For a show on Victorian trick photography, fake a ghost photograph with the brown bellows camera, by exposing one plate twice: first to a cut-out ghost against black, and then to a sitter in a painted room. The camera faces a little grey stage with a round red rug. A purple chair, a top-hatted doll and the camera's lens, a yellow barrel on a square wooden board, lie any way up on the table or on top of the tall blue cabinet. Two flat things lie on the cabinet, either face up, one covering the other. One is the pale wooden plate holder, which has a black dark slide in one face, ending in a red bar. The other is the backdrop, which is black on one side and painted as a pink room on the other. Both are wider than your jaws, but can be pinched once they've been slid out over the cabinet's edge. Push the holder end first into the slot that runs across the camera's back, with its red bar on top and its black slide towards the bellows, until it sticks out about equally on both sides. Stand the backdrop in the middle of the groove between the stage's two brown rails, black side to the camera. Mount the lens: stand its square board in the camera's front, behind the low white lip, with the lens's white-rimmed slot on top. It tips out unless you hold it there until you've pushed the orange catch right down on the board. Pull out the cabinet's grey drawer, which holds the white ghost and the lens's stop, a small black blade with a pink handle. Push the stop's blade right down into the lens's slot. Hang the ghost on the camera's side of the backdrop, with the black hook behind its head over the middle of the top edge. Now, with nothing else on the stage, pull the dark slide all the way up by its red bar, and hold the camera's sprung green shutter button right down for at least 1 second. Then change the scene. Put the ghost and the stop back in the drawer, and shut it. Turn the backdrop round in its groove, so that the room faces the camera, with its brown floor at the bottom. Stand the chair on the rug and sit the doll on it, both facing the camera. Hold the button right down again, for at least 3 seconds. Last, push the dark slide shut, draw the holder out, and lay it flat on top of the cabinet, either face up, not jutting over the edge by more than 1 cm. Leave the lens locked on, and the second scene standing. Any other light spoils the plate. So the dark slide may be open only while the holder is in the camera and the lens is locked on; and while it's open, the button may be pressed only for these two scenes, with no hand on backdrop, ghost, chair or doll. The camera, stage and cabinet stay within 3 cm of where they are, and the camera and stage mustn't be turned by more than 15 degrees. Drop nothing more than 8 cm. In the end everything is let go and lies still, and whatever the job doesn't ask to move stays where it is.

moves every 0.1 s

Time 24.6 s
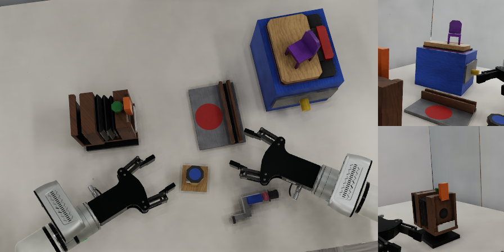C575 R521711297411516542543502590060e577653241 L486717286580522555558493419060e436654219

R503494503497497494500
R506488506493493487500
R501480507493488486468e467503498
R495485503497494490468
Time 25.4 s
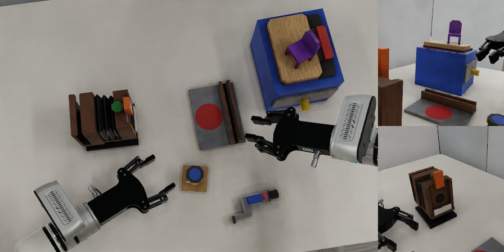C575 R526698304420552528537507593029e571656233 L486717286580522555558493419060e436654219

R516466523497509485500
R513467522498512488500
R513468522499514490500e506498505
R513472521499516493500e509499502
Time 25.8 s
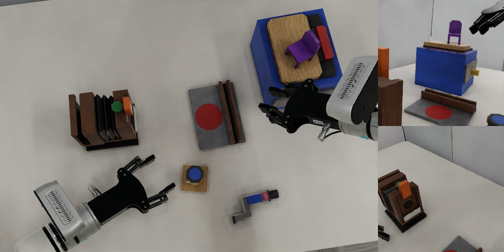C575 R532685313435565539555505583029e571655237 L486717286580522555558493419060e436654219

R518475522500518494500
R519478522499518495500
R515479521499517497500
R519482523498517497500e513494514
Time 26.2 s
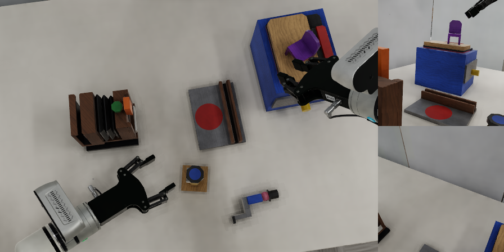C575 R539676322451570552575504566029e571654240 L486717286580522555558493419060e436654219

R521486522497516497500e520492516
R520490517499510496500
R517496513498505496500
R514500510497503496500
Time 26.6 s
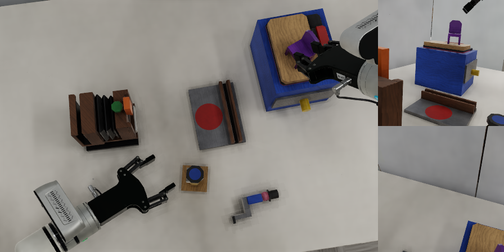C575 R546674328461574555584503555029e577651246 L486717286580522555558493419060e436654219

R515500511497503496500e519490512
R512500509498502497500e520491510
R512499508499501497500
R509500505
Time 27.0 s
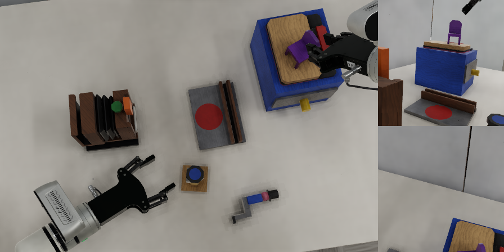C575 R550674331466577554585501552029e582647250 L486717286580522555558493419060e436654219

R505500504498500498500
R506500504
R506499505499501499500
R506500504499502499500
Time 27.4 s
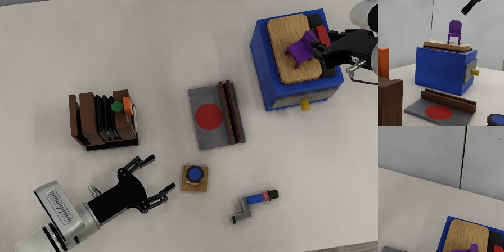C575 R552674333468579552586501551029e583646252 L486717286580522555558493419060e436654219

R504500503e508495503
R502500502e508496501
R502500501
hold
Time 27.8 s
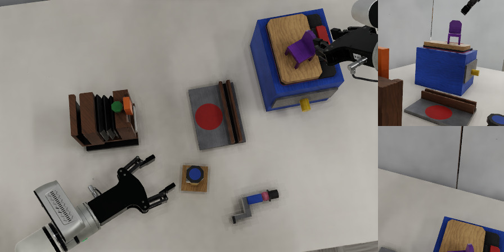C575 R553674333469579552586501551029e585645252 L486717286580522555558493419060e436654219

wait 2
R496512508
R491524515
R491521511
R492516510
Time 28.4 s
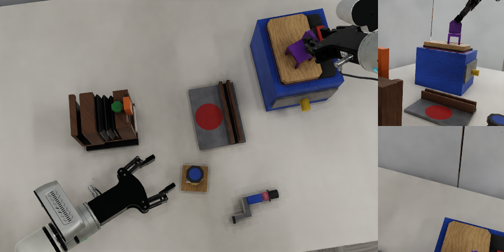C575 R551681338469579552586501551029e583646252 L486717286580522555558493419060e436654219

R493516512
R494511507
R495506504
R497505504e505498501
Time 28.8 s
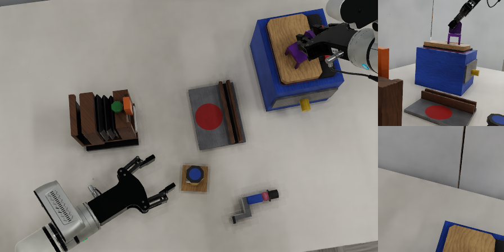C575 R549686341468579552586501551029e581646252 L486717286580522555558493419060e436654219

R498504502500500499472e506498501
R502500501500500499472
R501499501500500499484
hold
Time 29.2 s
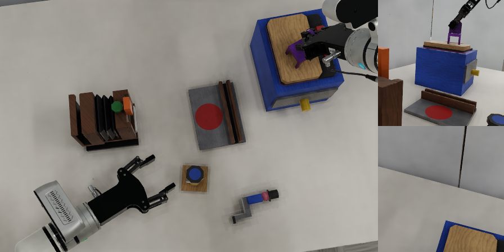C575 R549686341469579552586500551006e583646252 L486717286580522555558493419060e436654219

hold
hold
R500492500
R500484500
R500478502
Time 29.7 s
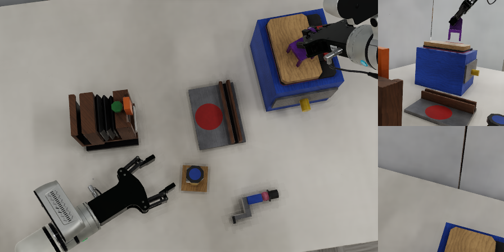C575 R549682341469580552586500551006e583645254 L486717286580522555558493419060e436654219

R500478501
R500487501
R500495501
hold
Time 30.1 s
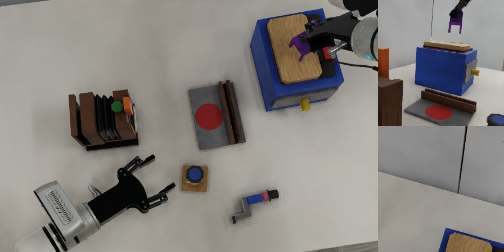C575 R549678341469580552586500551006e583643255 L486717286580522555558493419060e436654218

hold
R489502492501498501495 L490495497499504504500
R477505483501497501495 L481490494499508508500
R470509478500497501495 L477488491500508510500
R470510478500496501495 L477490489498509510500
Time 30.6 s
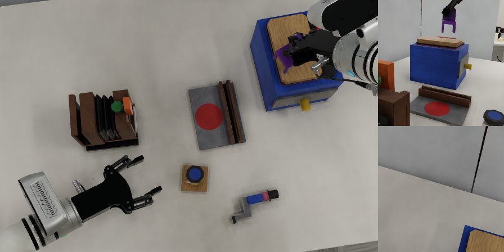C575 R540680335467579552584500554006e581647252 L480712284583531546550497413060e435655212

R470511478500496501495 L475489491499509510500
R471510479500496501495e498508487 L475489492499509510500
R470510481500496501495e502505490 L475489492499509510500
R473510482500495500495 L475489492499510510500e473488503
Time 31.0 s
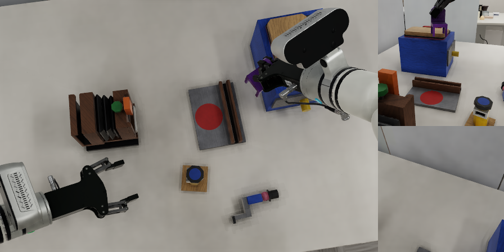C575 R528685326463579549580500560006e579650247 L471708281583543535538500408060e428652211

R474510482500496500495 L475489493499510510500e473486505
R471510481500496501495 L473487494499509510500
R470511481500495502495e502503494 L474487493498509510500
R471511482499495502495e506500497 L475488493498510510500
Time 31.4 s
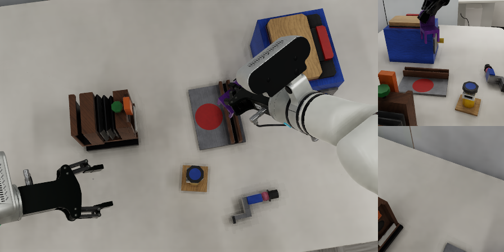C575 R516689318459578546576502565006e576652243 L461703278581555523526502403060e418647214

R476511483500495500495 L475488493499510510500
R474513482500495500495 L474487493499510510500
R471513481499495501495e498501498 L475488493499509510500
R473513481499495501495e502499501 L475487494499509510500
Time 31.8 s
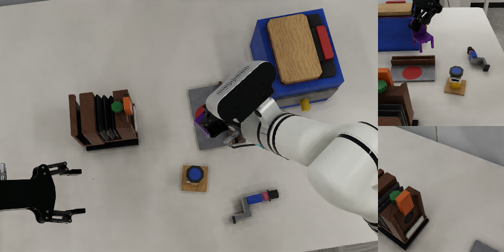C575 R505694310455579542571502571006e575653242 L451698275575565511512503401060e412640218

R475512482500494500495 L474487493498510510500
R476513482500495500495 L474487494498509510500
R474513480500495500495 L475487494499509510500
R473514479499495500495e499499503 L475487493499510510500
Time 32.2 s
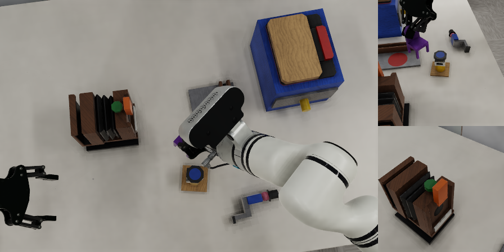C575 R495700302453579538565502576006e573654240 L442693272566575500499501400060e407634223

R474513479499495501495e502497507 L475487494499510510500
R478513481501494500495 L484492497499505506500
R478514480501495499495 L494497499
R477513479501495500495
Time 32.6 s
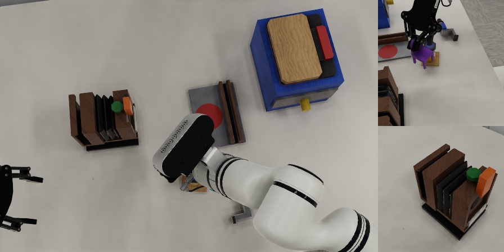C575 R486706293450579535559502581006e572653241 L437690271561579495492500400060e405629226

R484507487501497501495e501496509
R489506490500498500495e505494514
R492506493502497499495
R491506490501497499495 Le495495498
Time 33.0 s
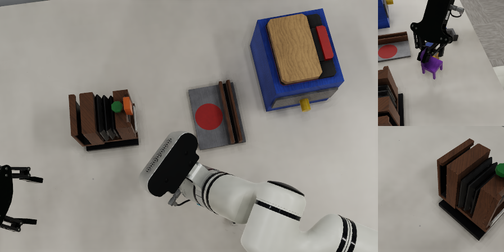C575 R481709288449579533556501583006e572652243 L437690270561579495492499400060e404629226

R491505491e500496510 Le495495498
R492504492500499500495e502493514 L499499502
R495502497
R496502498501498500495
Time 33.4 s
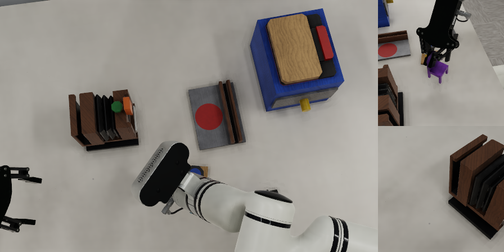C575 R479711286449580533555501584006e572651246 L436690270561579495492499400060e404628225

R495502496e501494511
R495502494e501492515
R497502498501498499495
R497501499
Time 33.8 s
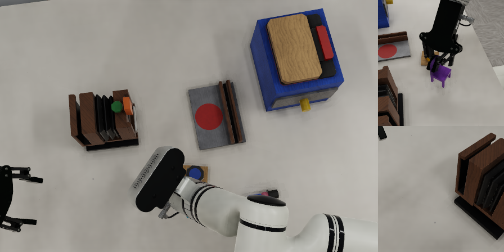C575 R477712284449580532553500585006e572649250 L437690270561579495492499400060e403628225

R498500498
R498500498e501496507
Re501496507
hold
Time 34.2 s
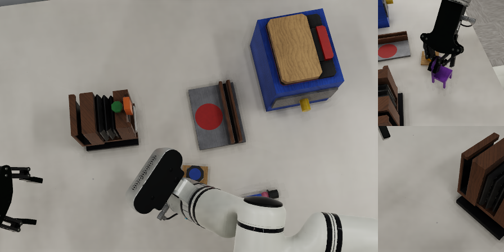C575 R477712283449580532553500585006e572648252 L437690270561579495492499400060e403628225

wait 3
R500499500
R500498500
R500505500
R500512501e499493511
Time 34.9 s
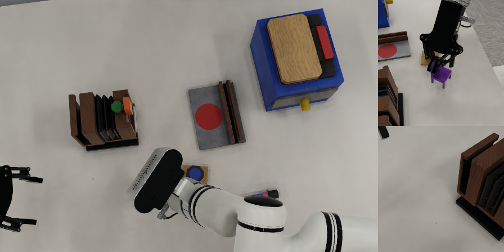C575 R477713283448580532553501585006e572648252 L437690271561579495492499400060e403628225

R500517500e499492512
R500514503
R501510502
R499505500
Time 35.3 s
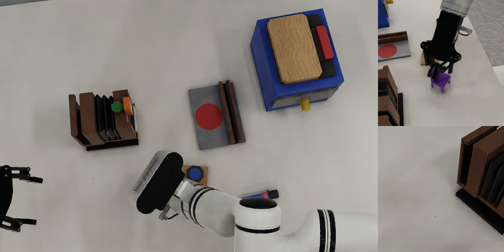C575 R477718284449580532553500585006e572646254 L437690271561579495492499400060e403628225

R499502499500500500525e498495507
R499501498500500500525e498495507
R500499501501500499520
hold
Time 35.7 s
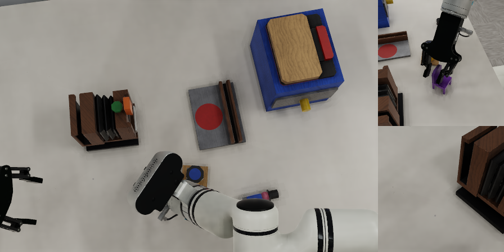C575 R477719284449580532554500584029e571645256 L437690271561579495492499400060e403628225

hold
hold
hold
R505491497
R511482493
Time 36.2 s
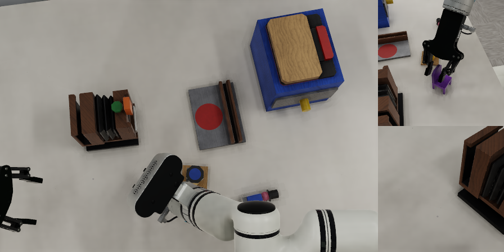C575 R477716282449580532553500585030e572645256 L437690271561579495492499400060e403628225

R517479493
R518480493
R522484507500503499500
R525488521499505499500e519487510
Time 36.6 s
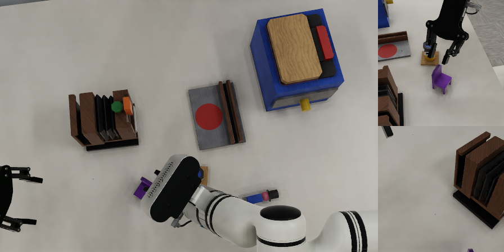C575 R484708282449580533555501584030e578643258 L437690271561579495492499400060e403628225

R529490529499506499500e520485511
R518493518500504499500
R518494517500504499500
R520491521500505499500
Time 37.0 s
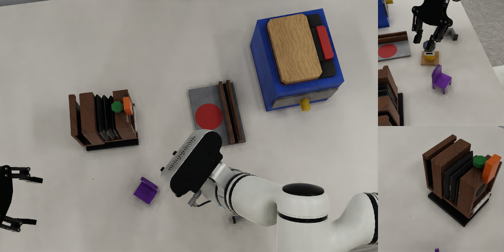C575 R492705290452580535560501580030e584639260 L437690271561579495492499400060e403628225

R526488529500506498500
R517493517500504499500
R517494518500504499510e508495501
R520492523499506499510
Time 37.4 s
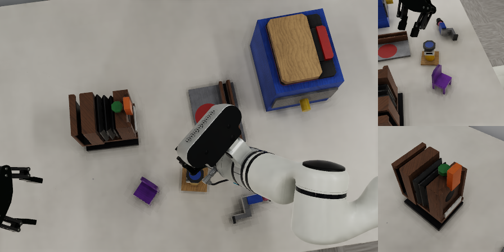C575 R498701299455581538565501576036e588635262 L437690271561579495492499400060e403628225

R525490530500508499507
R516495518500504499500
R515495518500504499500
R518492524499506499500
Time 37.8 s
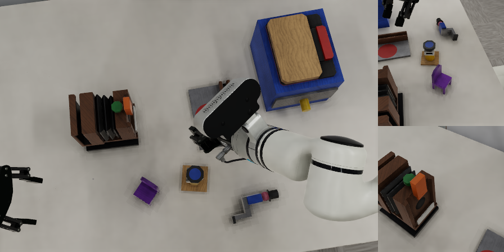C575 R505698307459581541571501571040e591632264 L437690271561579495492499400060e403628225

R523490532500508498500
R515494519500505499500e502498500
R514495518500505499500e501500499
R518496523498507499500
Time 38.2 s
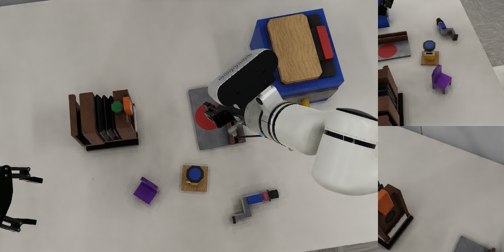C575 R512695317463582544576500565040e592630265 L437690271561579495492499400060e403628225

R522493531499509499500
R514495519500506499500
R513496518499505499500
R517495525499507499500
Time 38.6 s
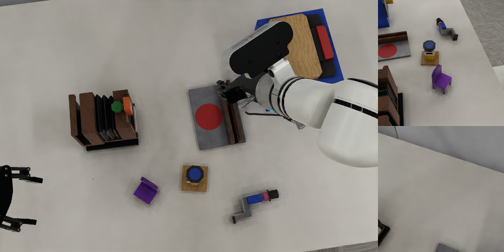C575 R518693326468583546582500557040e592627267 L437690271561579495492499400060e403628225

R522492533500510499500e496497504
R512496519500506500500e496501501
R512500517499506500500
R516499523498508500500
